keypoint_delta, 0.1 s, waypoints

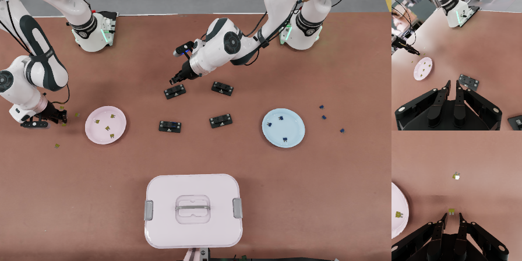R -638 1008 425, -2 100 1, -100 -2 -3, 35. L -113 891 553, -61 79 12, 62 37 69, 18. Camera 1034, -2 94 35, 100 2 0

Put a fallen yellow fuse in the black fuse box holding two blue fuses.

R503508499500499495509501497 L500500500498499498503502504
